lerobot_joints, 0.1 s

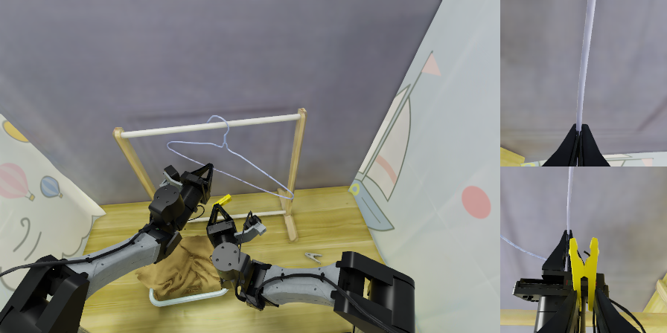R joints 65 99 50 47 54 87, 310 30 239, 98 18 -2, 0 -8 -100, 14. L joints -32 96 51 45 -5 -87, 438 55 261, 89 -45 0, -2 -4 100, 3. Camera -46 -44 839, 64 -3 -77, -8 -100 -3
{"right_j1.pos": 64.9, "right_j2.pos": 99.1, "right_j3.pos": 50.1, "right_j4.pos": 47.3, "right_j5.pos": 54.4, "right_j6.pos": 87.0, "right_grip.pos": 14, "left_j1.pos": -31.9, "left_j2.pos": 96.3, "left_j3.pos": 51.5, "left_j4.pos": 44.9, "left_j5.pos": -5.3, "left_j6.pos": -87.4, "left_grip.pos": 3}

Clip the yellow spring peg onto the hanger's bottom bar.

{"right_j1.pos": 63.0, "right_j2.pos": 99.6, "right_j3.pos": 52.8, "right_j4.pos": 48.6, "right_j5.pos": 55.0, "right_j6.pos": 88.1, "right_grip.pos": 0, "left_j1.pos": -31.9, "left_j2.pos": 96.3, "left_j3.pos": 51.5, "left_j4.pos": 44.9, "left_j5.pos": -5.3, "left_j6.pos": -87.4, "left_grip.pos": 0}
